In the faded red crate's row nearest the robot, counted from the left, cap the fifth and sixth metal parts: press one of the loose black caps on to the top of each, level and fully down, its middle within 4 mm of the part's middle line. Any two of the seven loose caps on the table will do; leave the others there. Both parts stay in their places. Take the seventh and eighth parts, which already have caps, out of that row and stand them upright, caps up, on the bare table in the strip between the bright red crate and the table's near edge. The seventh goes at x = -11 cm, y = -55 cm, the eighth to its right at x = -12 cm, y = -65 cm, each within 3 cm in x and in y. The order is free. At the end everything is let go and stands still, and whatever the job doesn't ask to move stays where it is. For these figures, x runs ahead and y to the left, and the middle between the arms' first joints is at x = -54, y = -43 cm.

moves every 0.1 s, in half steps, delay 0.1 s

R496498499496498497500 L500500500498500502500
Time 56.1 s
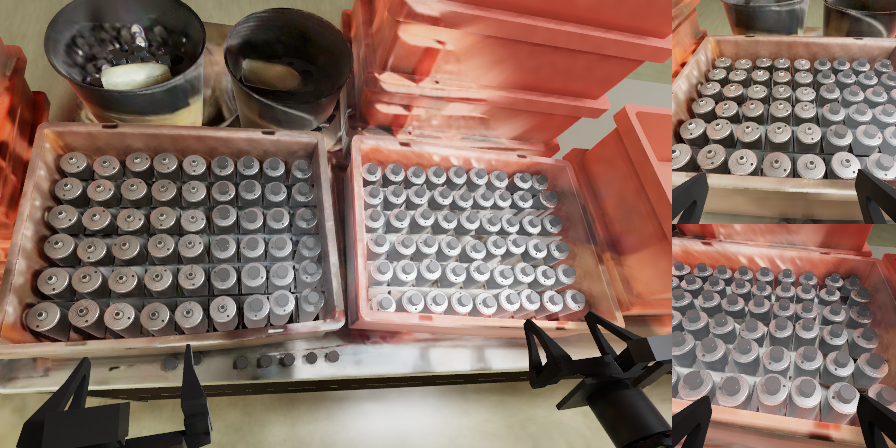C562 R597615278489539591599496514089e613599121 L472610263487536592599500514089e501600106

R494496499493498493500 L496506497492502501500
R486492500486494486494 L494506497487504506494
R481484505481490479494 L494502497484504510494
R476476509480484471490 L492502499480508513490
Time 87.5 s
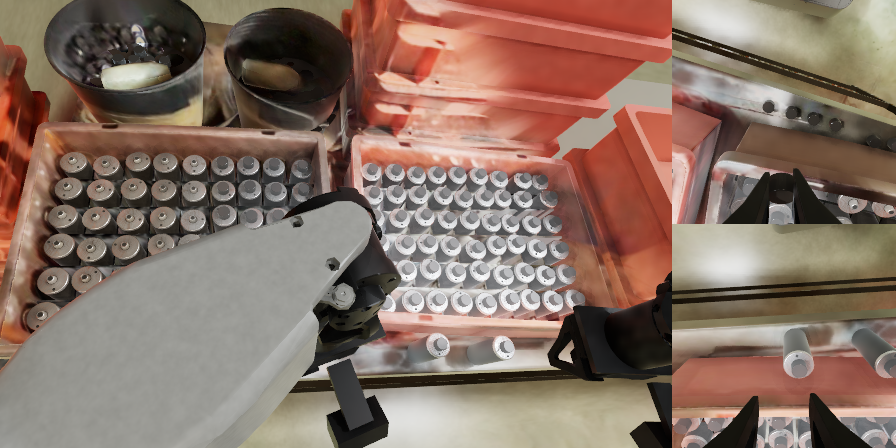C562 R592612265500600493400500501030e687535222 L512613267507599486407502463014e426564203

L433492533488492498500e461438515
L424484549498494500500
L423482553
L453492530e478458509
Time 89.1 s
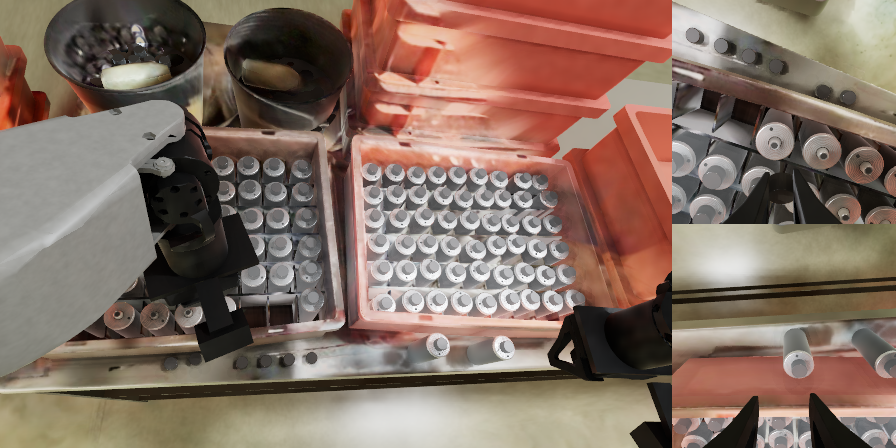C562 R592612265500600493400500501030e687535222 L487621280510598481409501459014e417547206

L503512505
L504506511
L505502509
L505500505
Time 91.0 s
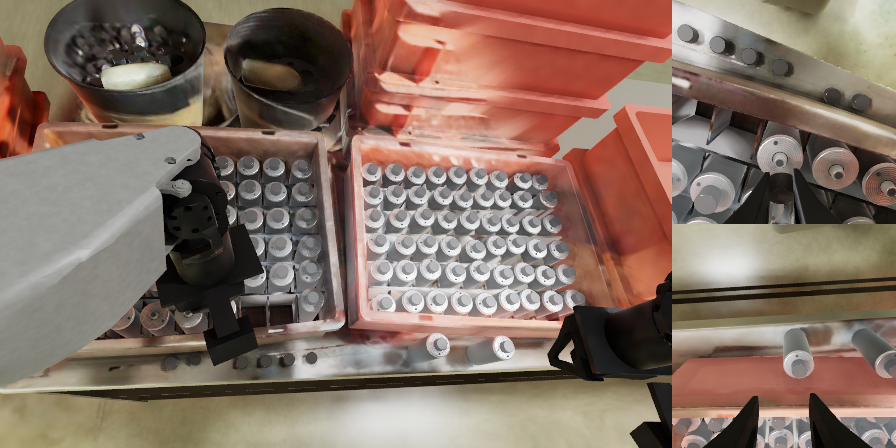C562 R592612265500600493400500501030e687535222 L488627280510598481409501459014e418548207

L503512494
L501508494
L501504496
L498504498
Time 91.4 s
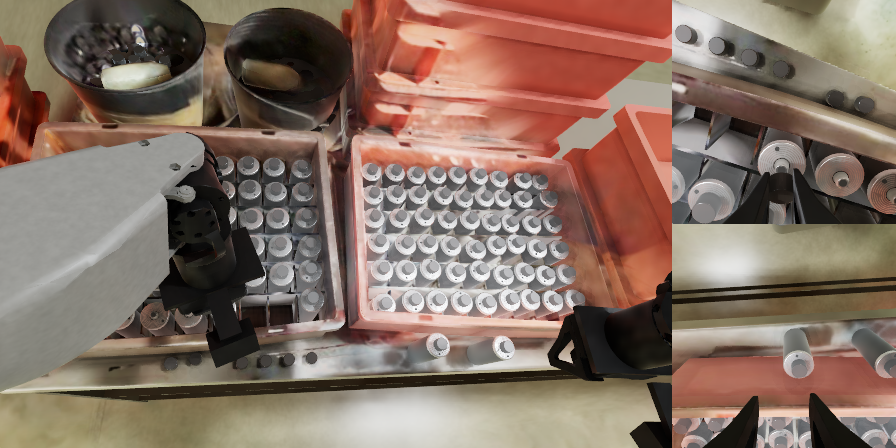C562 R592612265500600493400500501030e687535222 L488628280510598481409501459014e418549207

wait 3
L503504496
L503506496
L505510495
L503512494
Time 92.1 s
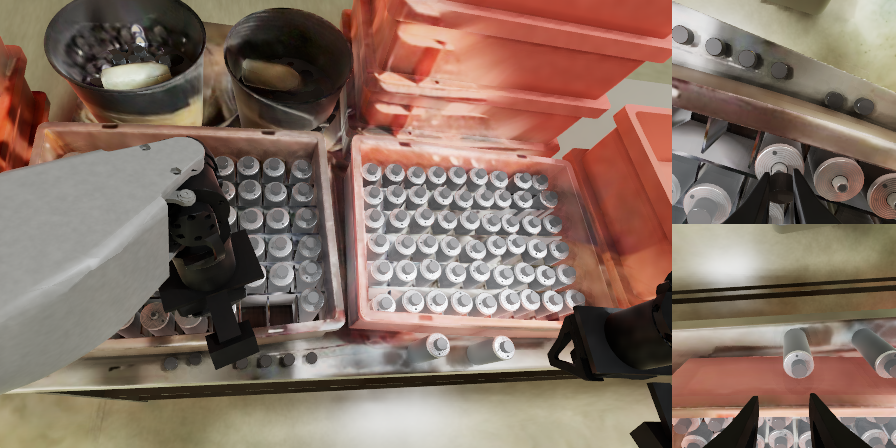C562 R592612265500600493400500501031e687535222 L488629279509598481409501459014e418549207

L503510496
L503510496
L501510496
L499510494
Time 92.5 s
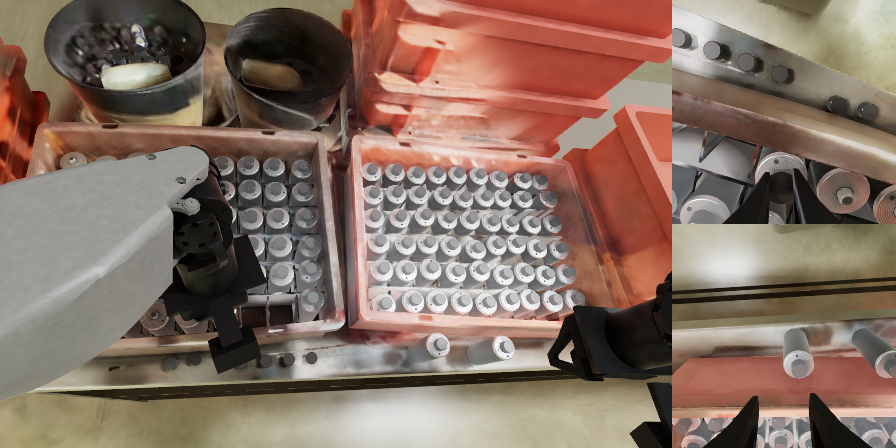C562 R592612265500600493400500501031e687535222 L489631279510598481408501460014e419550207

L497512492
L498514488
L498512488
L500512488
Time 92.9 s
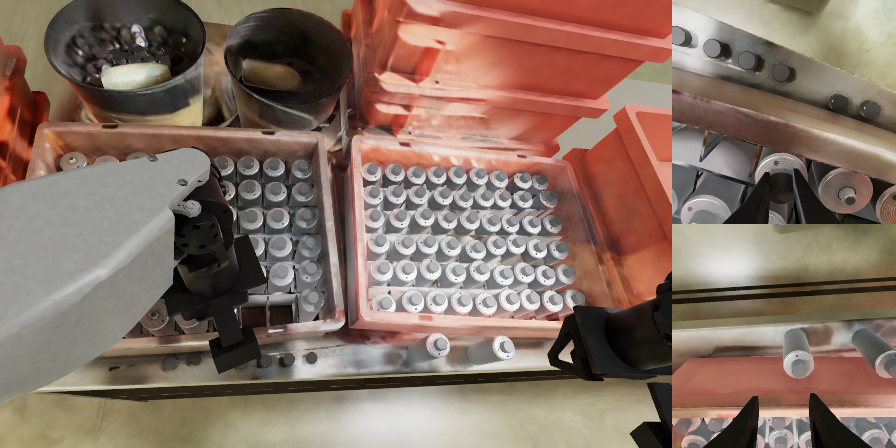C562 R592612265500600493400500501031e687535222 L489631279509598482408501460014e419550207

L499512490
L499512490
L499510490
L497512490
L497512490
L499510490
L499510490496500499516
L497510490496500499516
L496512489496498501511
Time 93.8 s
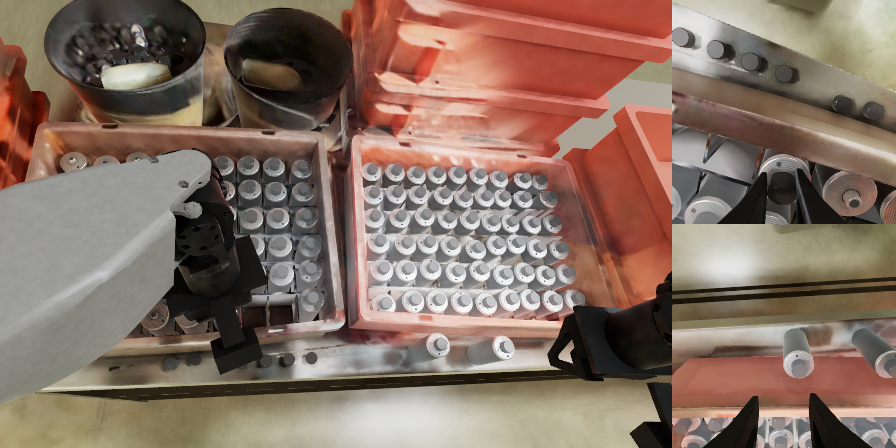C562 R592612265500600493400500501031e687535222 L490631280511598483409503460026e419550207

L494510489
L492510487
L494508487
L494508487
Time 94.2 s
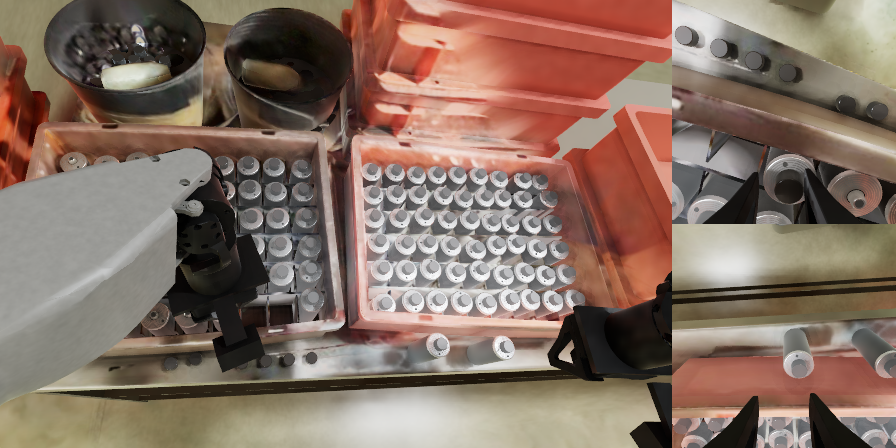C562 R592612265500600493400500501031e687535222 L490632280511598482409503459027e419550207

L494498489
L493488491
L493464493
L490444497
L507420495500502500500
L523406493
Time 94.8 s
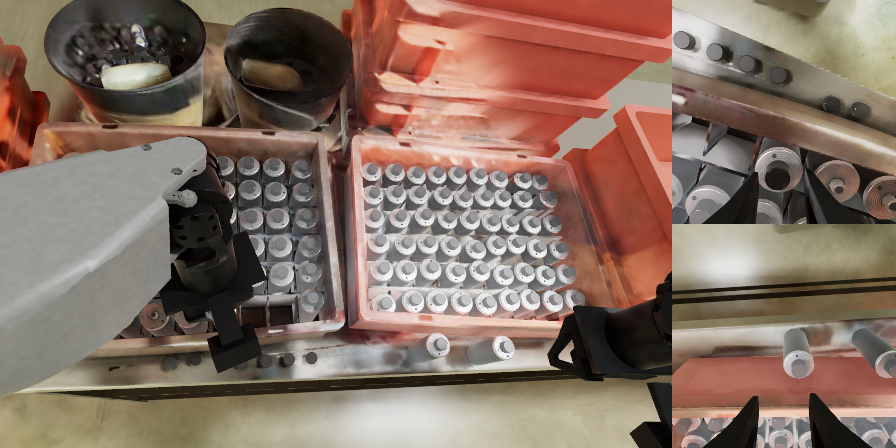C562 R592612265500600493400500501031e687535222 L488625278508598480409499459028e417548207

L563430473516512502500
L594462455531520507500
L613488436539528510500
L619506420539532510500
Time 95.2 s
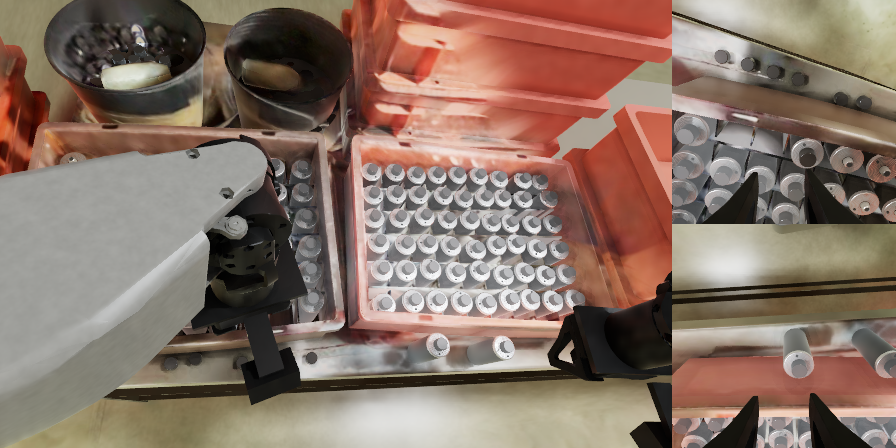C562 R592612265500600493400500501031e687535222 L502615271502600498405501469028e417547207

L611534433537530509500
L603556448531526507500
L564586477516514504500
L531602496
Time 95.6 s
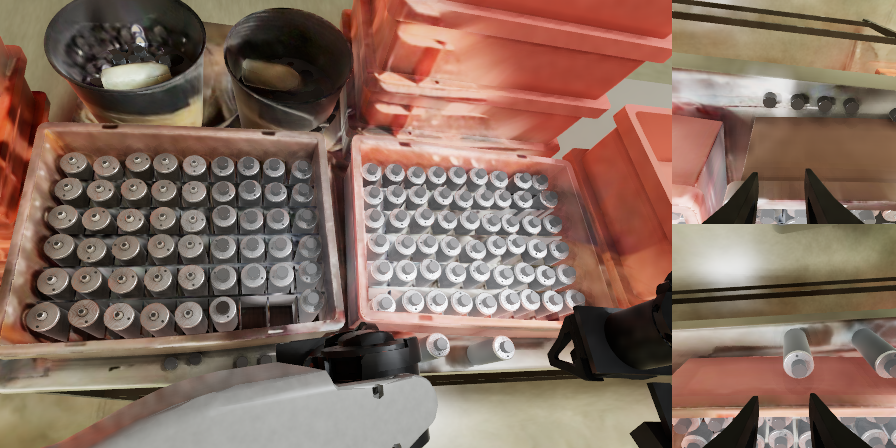C562 R592612265500600493400500501031e687535222 L519624261497598518401500486028e422554207

L504592517e529554480
L491578523e522550475
L498558512
L506546501
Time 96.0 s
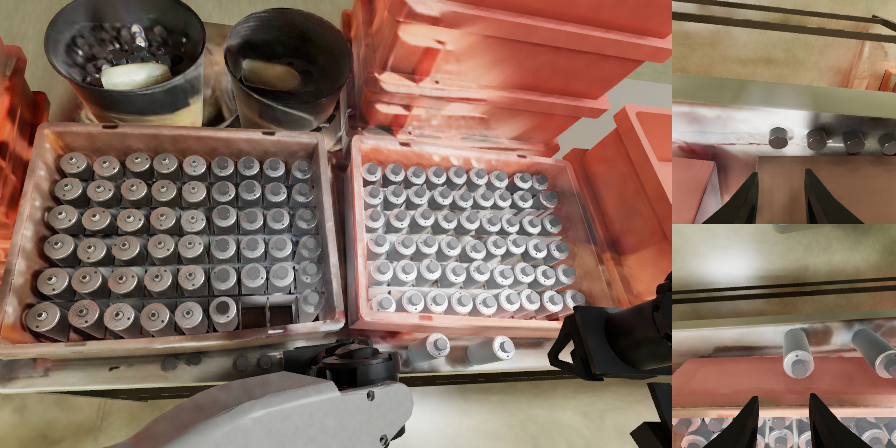C562 R592612265500600493400500501031e687535222 L520643264496598519401499485028e428564205

L505524505
L503512508
L501510510e506516489
L498510512e506516487
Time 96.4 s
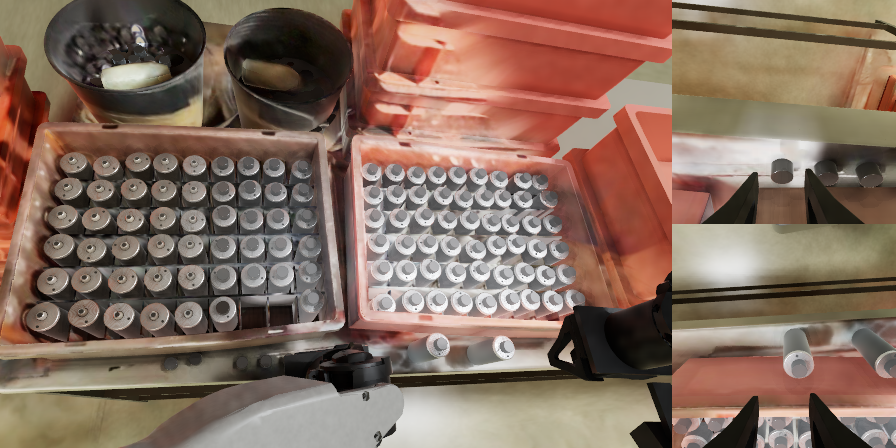C562 R592612265500600493400500501031e687535222 L521647264497598519401499486028e430567204

L502508502
hold
L501496504
L501494506
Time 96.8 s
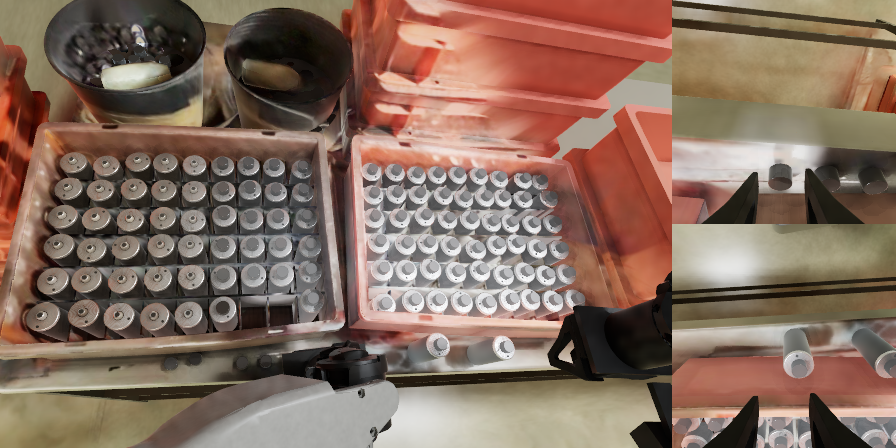C562 R592612265500600493400500501031e687535222 L521649264497598518401500486028e430568203

L501494506
L501496506
L501498504
L502496502
L500498502
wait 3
L497504504
L497510506
L497514508
L499514506
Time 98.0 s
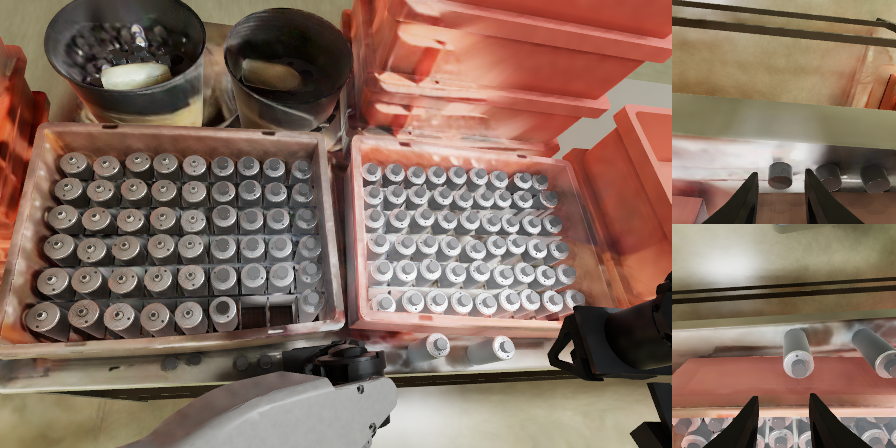C562 R592612265500600493400500501031e687535222 L520650265497598519401500486028e431568203

L501514504
L502516502
L500518500
L500520498
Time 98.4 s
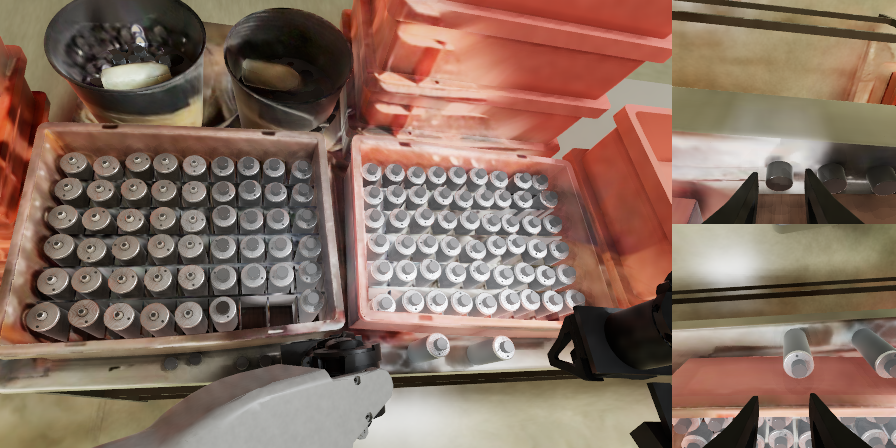C562 R592612265500600493400500501031e687535222 L520651267497598519401500485028e431569203

L501520496e506514489
L500520498e506514489
L503518494
L500500500
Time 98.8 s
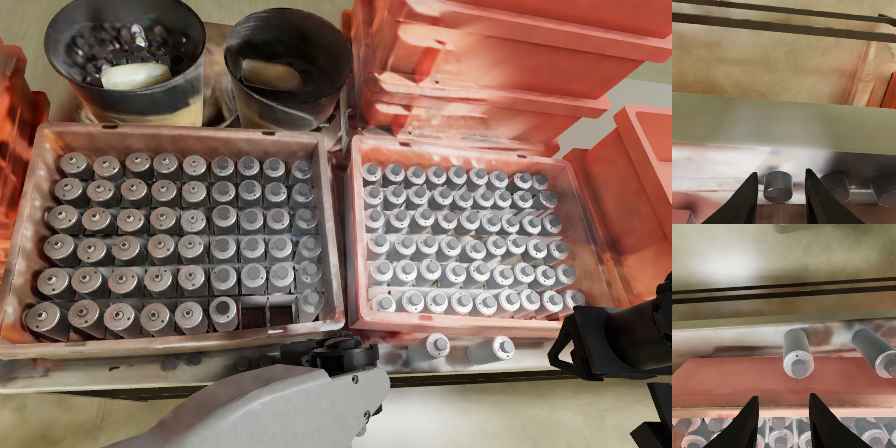C562 R592612265500600493400500501031e687535222 L520653267497598519401499486029e432570203

hold
L498500498
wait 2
L500500498500500500495
L500502498500500500495
L500500500500500500490
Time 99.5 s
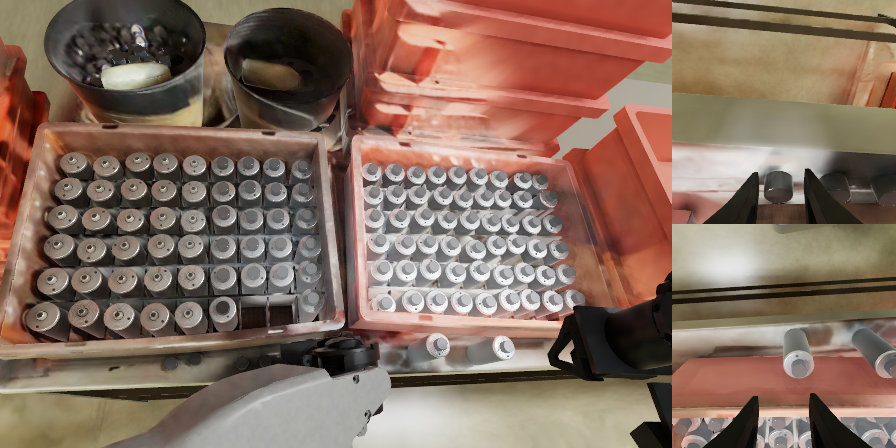C562 R592612265500600493400500501031e687535222 L520653267497598519401499486024e432570203

L500500498500500500490
L498500500500500500490
L498502500500500500492
L498500500500500502492
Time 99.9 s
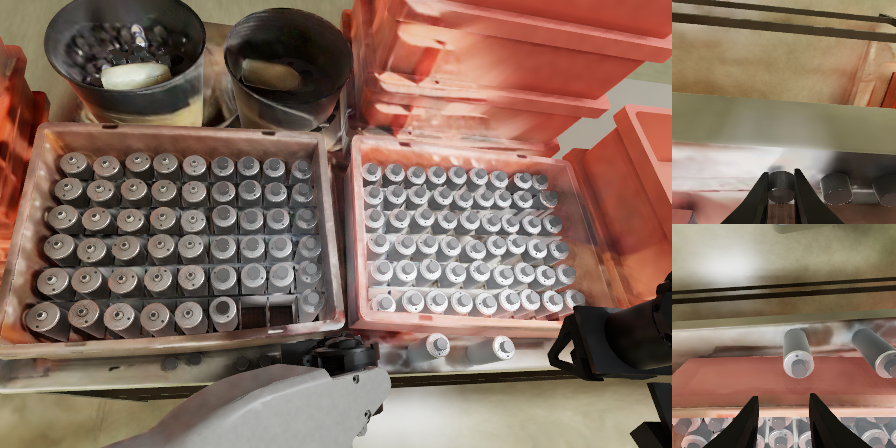C562 R592612265500600493400500501031e687535222 L520653267497598519401499486014e432570203

L500500500500500500493
L502500498500500500494
L500502498500500500495
L500500500500500500495
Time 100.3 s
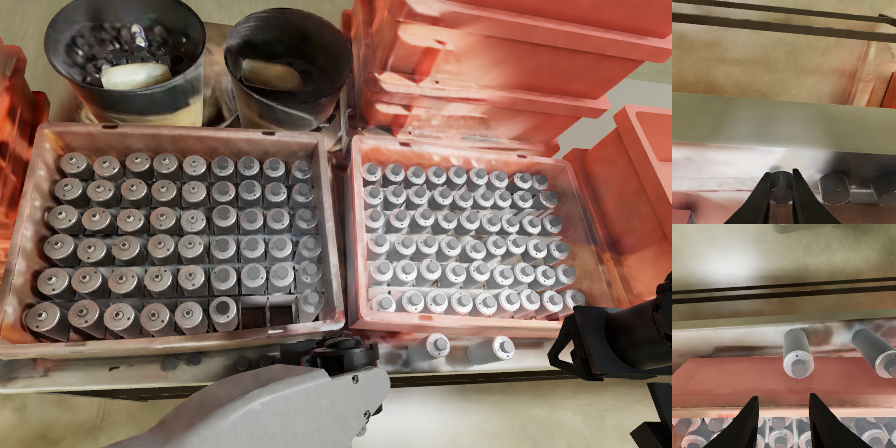C562 R592612265500600493400500501031e687535222 L520653267497598519401499486013e432570203

L501480496500500500505
L503458492
L502434488
L497418492
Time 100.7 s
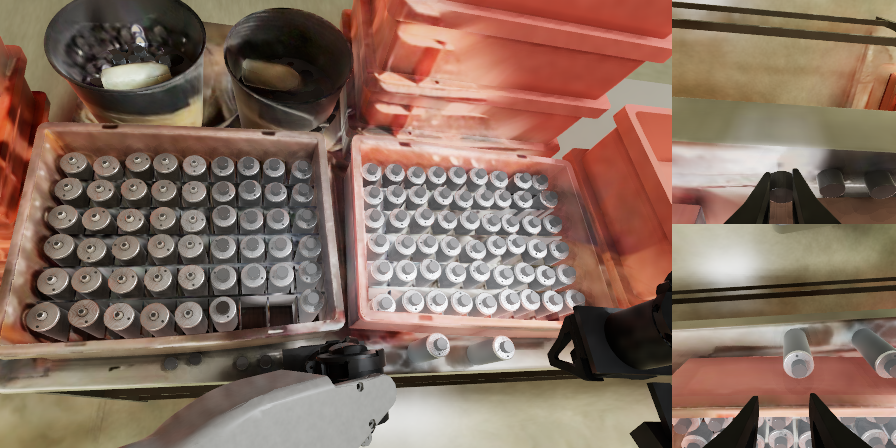C562 R592612265500600493400500501031e687535222 L521649264497598518401499487013e431569202

L484402498496496497500
L472394498492494497500
L457392502482488495500
L449394505477486493500
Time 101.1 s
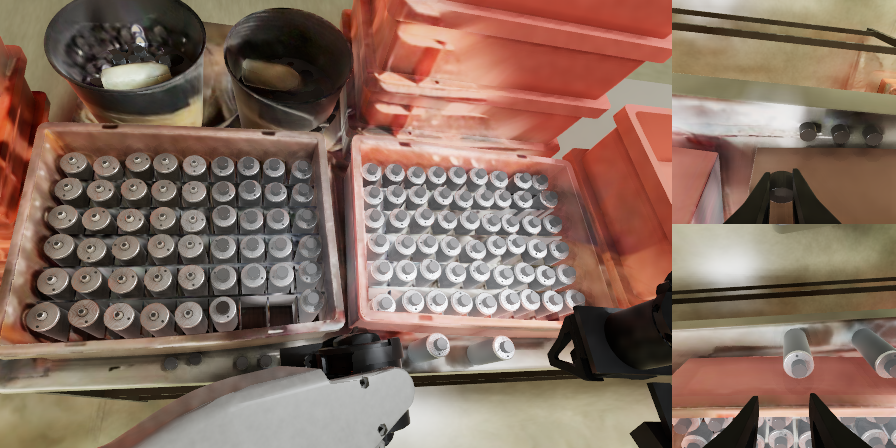C562 R592612265500600493400500501031e687535222 L517628261498600510402500483013e424562203

L433408518473484492500
L415424530475484494500
L412456536477486495500
L418480538481486495500
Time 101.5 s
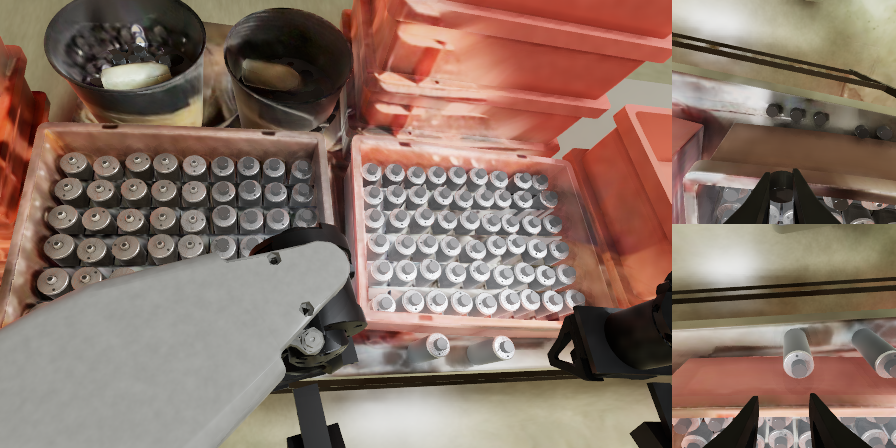C562 R592612265500600493400500501031e687535222 L504613265504599491404502473013e418553203

L426490536482488495500e477458505
L430494534486492498500e479456505
L427488542492494499500
L426484548496494499500
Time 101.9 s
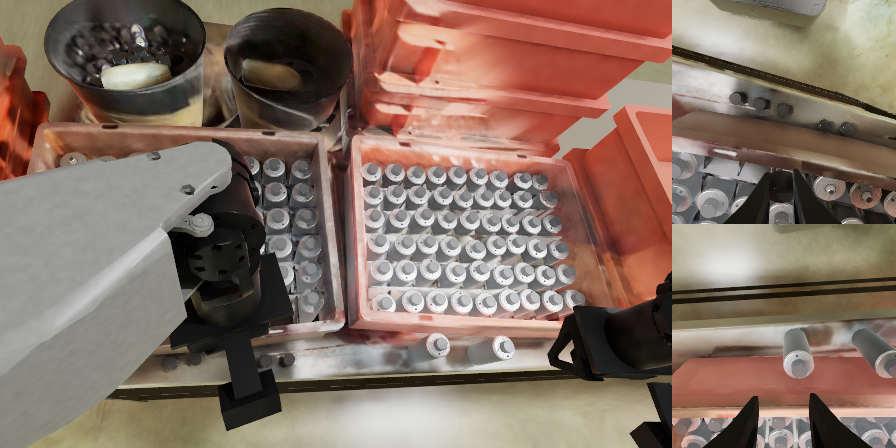C562 R592612265500600493400500501031e687535222 L491613271507598480405501467013e414546203

L427496540
L430508534e486472498
L439512531e488472500
L460500522
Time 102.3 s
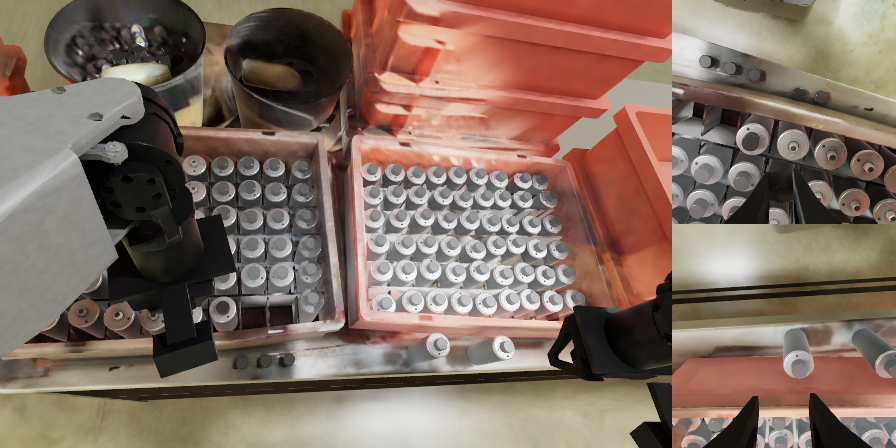C562 R592612265500600493400500501031e687535222 L480614276508597478406500466013e412543203

L486508516
L501524506
L504532501
L504532499e505500507
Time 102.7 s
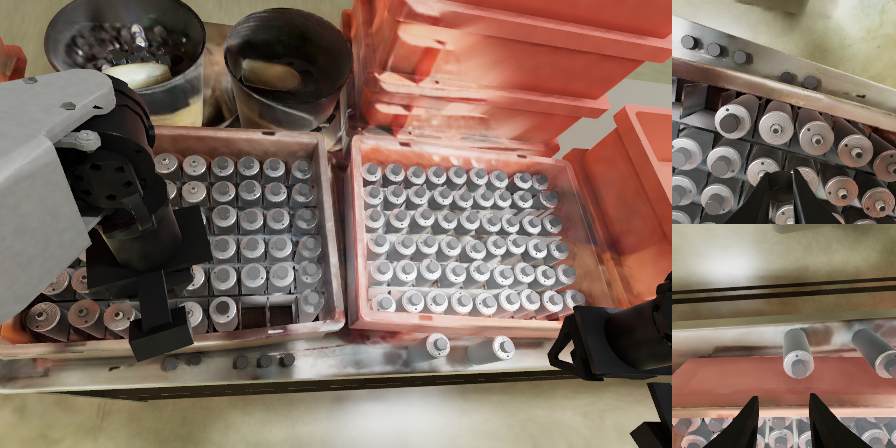C562 R592612265500600493400500501031e687535222 L476617279508598480406500465013e412542203

L504526499e503496508
L501516504
L503506510
L503508508
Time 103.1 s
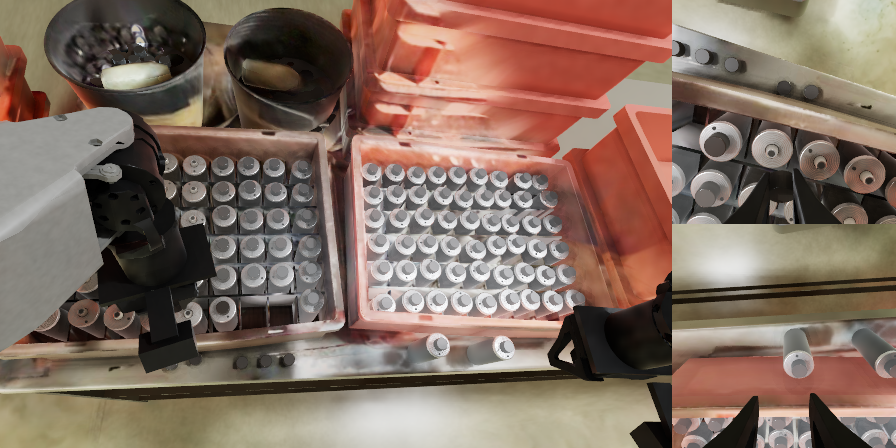C562 R592612265500600493400500501031e687535222 L476623278507597478406499465013e412542203

L503512505
L504512503
L504508501
L504502501
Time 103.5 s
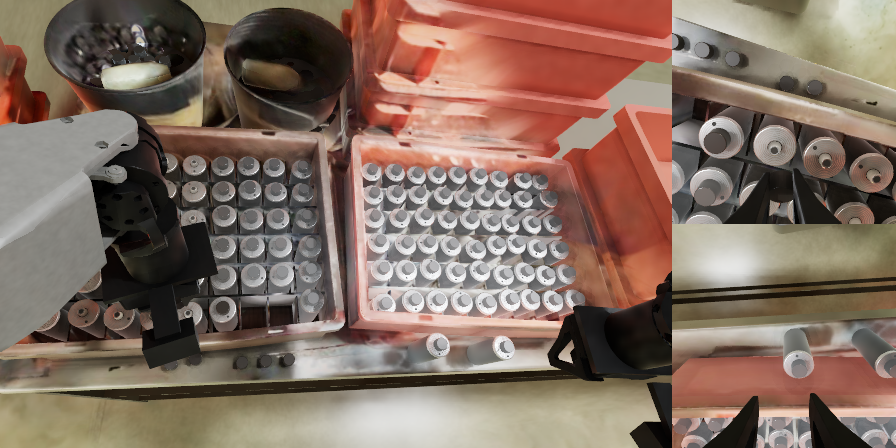C562 R592612265500600493400500501031e687535222 L476624279508597479406500465013e413543204

hold
hold
L504506503
L506510501
L506514499
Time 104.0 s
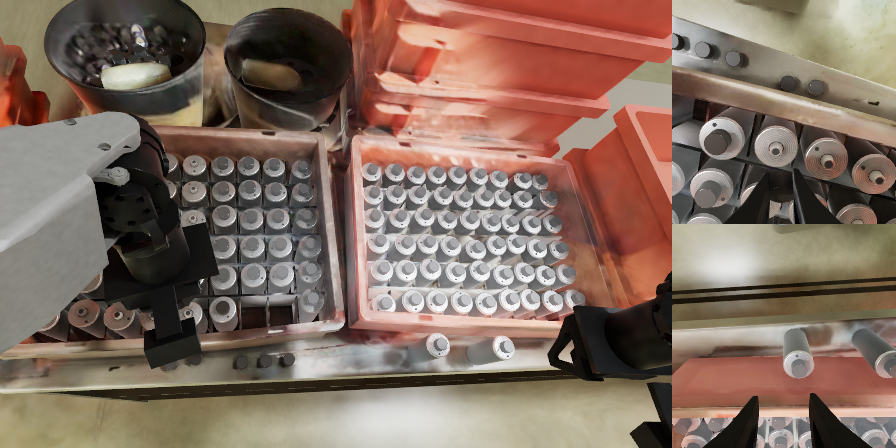C562 R592612265500600493400500501031e687535222 L477625279508598479406500465013e413543204

L508514499
L506514499
L504514499
L502510498
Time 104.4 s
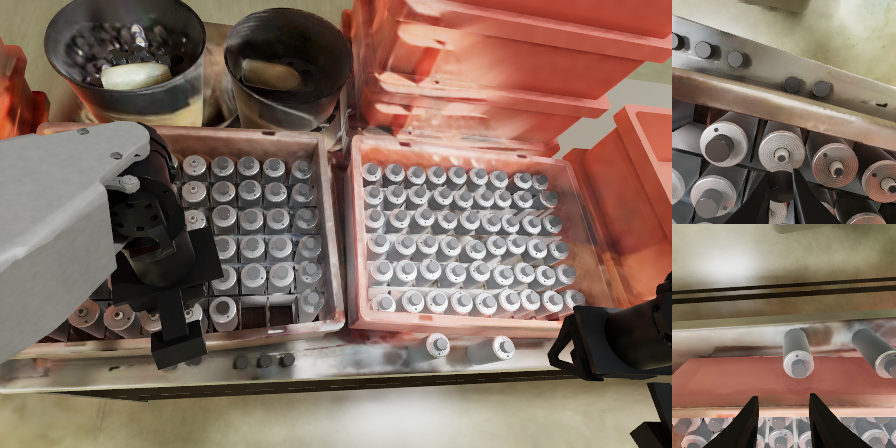C562 R592612265500600493400500501031e687535222 L478627279508598479406500466013e414544204

L502506498
L502502500
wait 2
L502504498
L503508494
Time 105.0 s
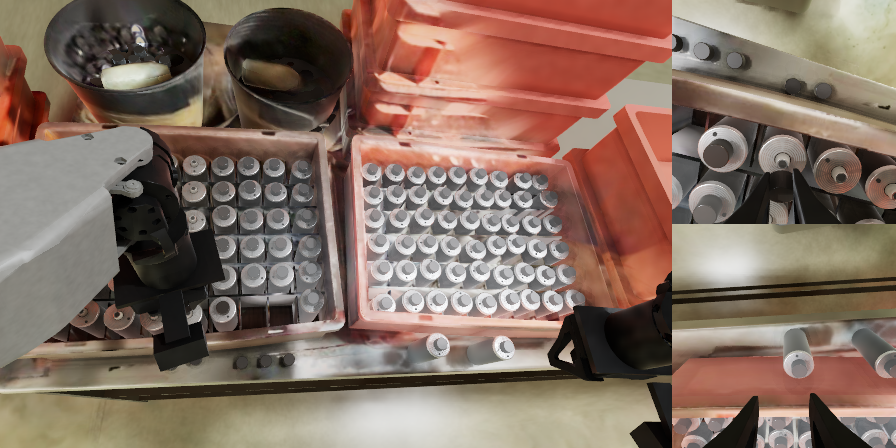C562 R592612265500600493400500501031e687535222 L478628279508598479406500466013e414545204

L503512492
L501514492
L501514492
L503512494
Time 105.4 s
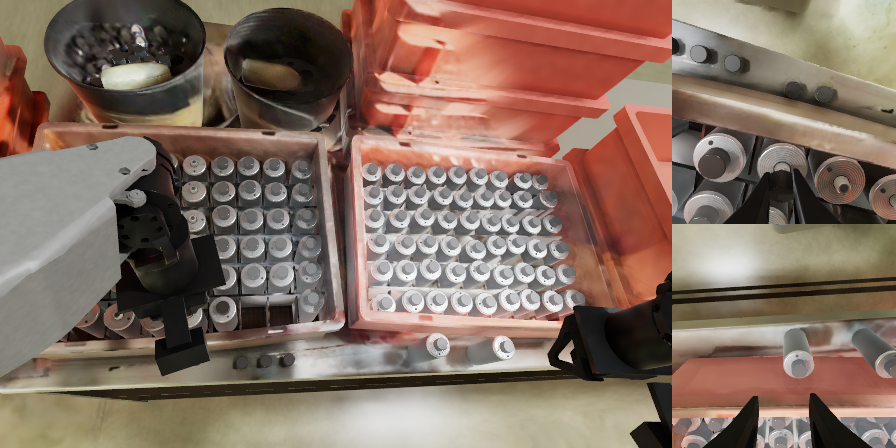C562 R592612265500600493400500501031e687535222 L478630278508598479406500466013e414546204

L503510494
L501512494
L499512492
L499514490
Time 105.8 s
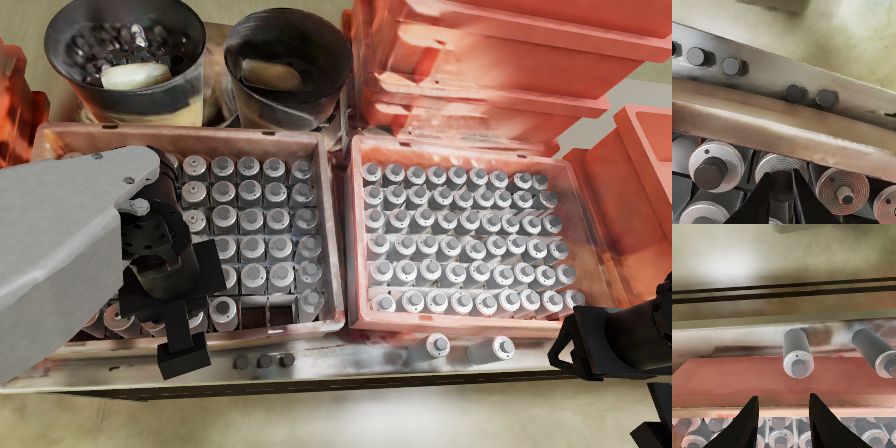C562 R592612265500600493400500501031e687535222 L478631277508598480406500466013e414546204

L499512490
L499510490
L499510490
L499510490
L500500500
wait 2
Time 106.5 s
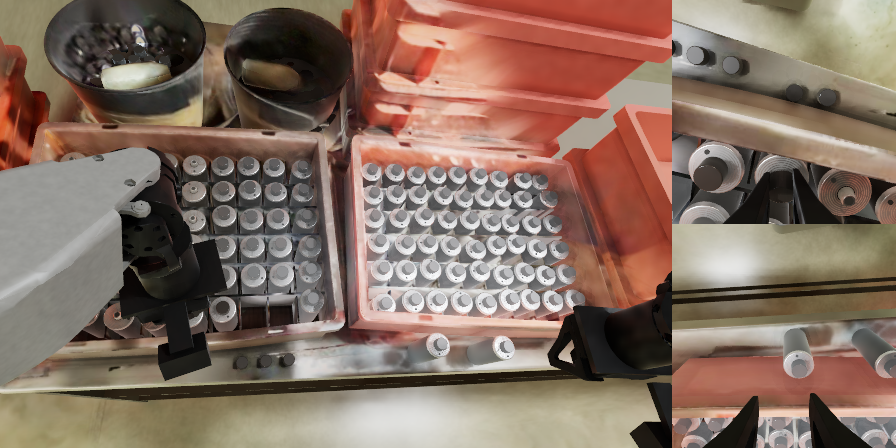C562 R592612265500600493400500501031e687535222 L478632277508598480406501466013e414546203

hold
hold
L500502498502500500514
L500502498502500500513
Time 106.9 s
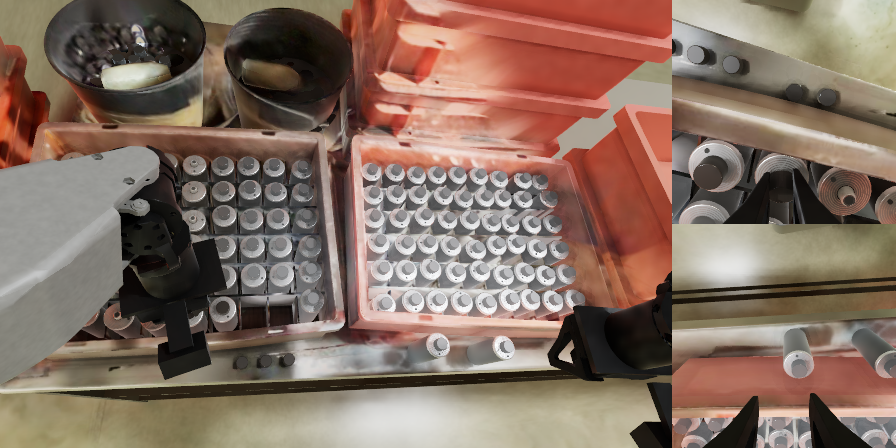C562 R592612265500600493400500501031e687535222 L478632277508598480406501466016e414546204

L498502498500500500509
hold
hold
hold
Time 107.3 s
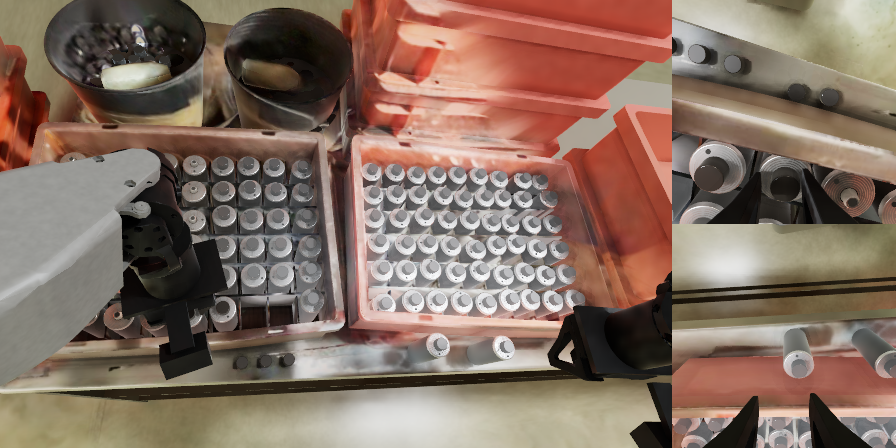C562 R592612265500600493400500501031e687535222 L479632278508598481406501466024e414546203

L498490500
L500480502
L497460504
L501442508
L499420508
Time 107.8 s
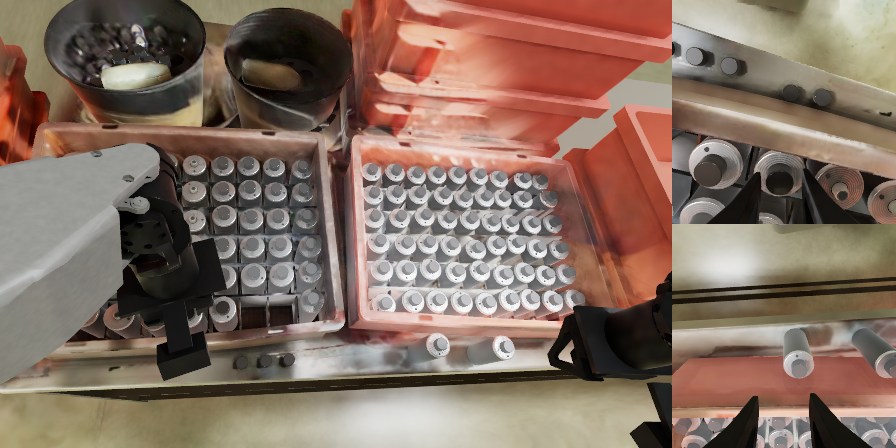C562 R592612265500600493400500501031e687535222 L478628277507597479406499466025e413544203

L495408507
L466416487
L435432464
L406462436
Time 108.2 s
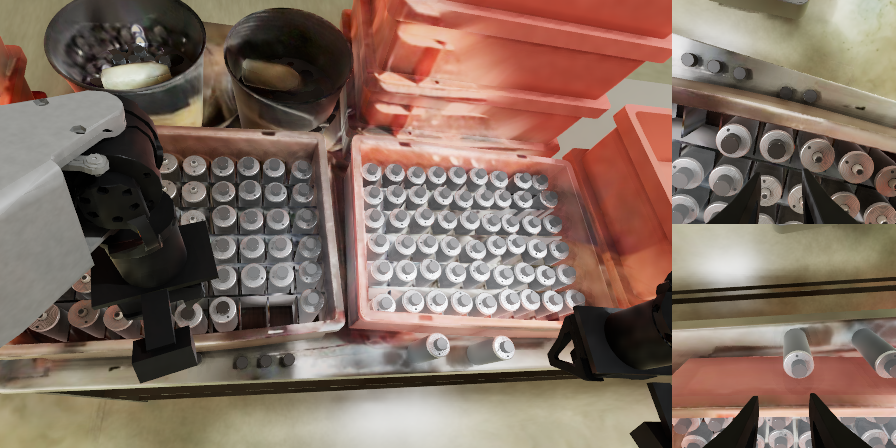C562 R592612265500600493400500501031e687535222 L475613273508598480406501467025e407538198

L396486422
L411496430
L426496439
L452494459
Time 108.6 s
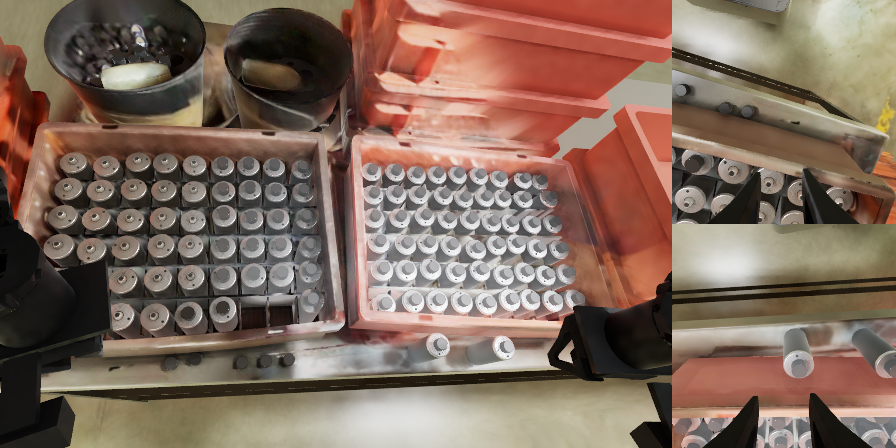C562 R592612265500600493400500501031e687535222 L458612261507598479406499465025e399532183

L470494473
L485494490
L496496499
L501496504
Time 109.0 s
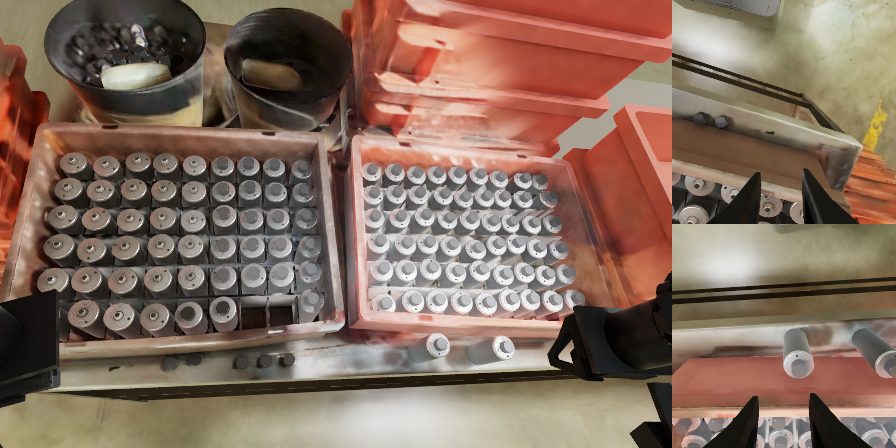C562 R592612265500600493400500501031e687535222 L451611255507598479406499465025e396529176

L503496507
L503496507
L505496507
L501496504
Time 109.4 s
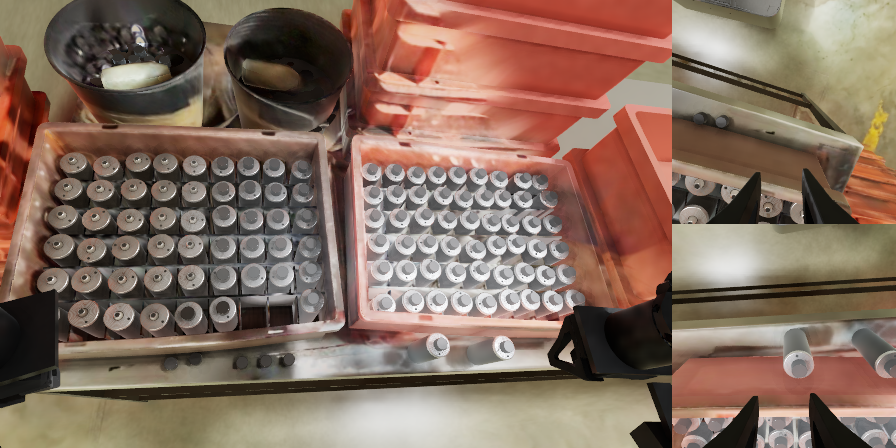C562 R592612265500600493400500501031e687535222 L452612255508598479406500465025e396529176

L501496504
L502496502
hold
hold
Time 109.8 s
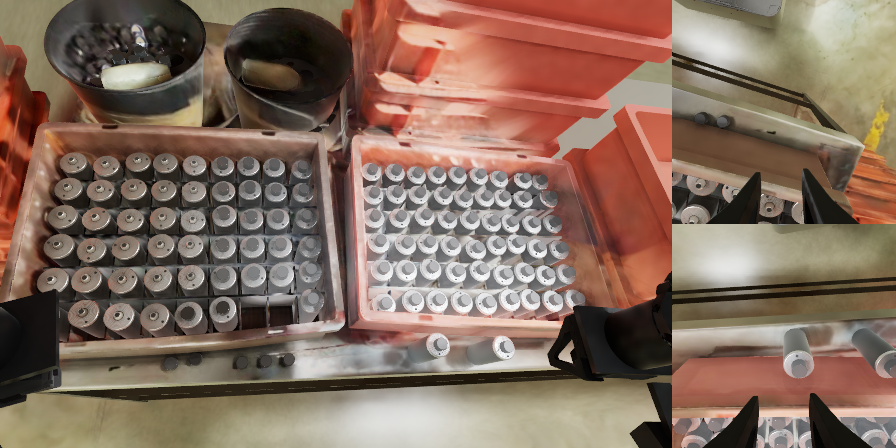C562 R592612265500600493400500501031e687535222 L452611255508598479406500465025e396529176

hold
hold
hold
hold
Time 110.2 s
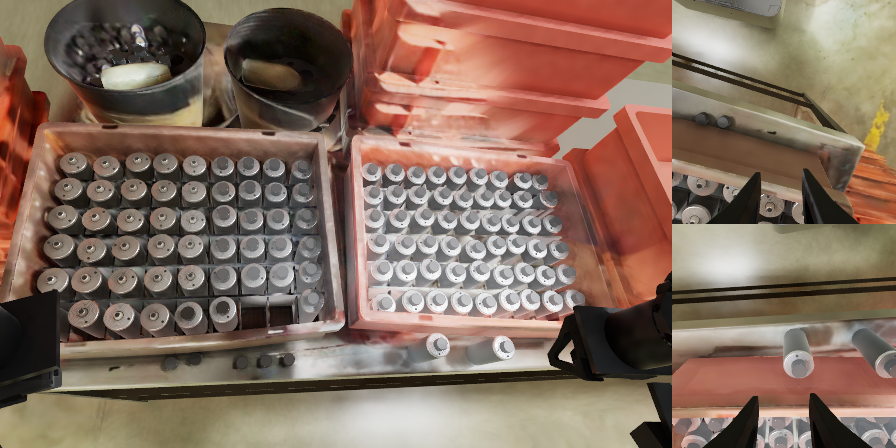C562 R592612265500600493400500501031e687535222 L452611255508598479406500465025e396529176

hold
hold
hold
hold
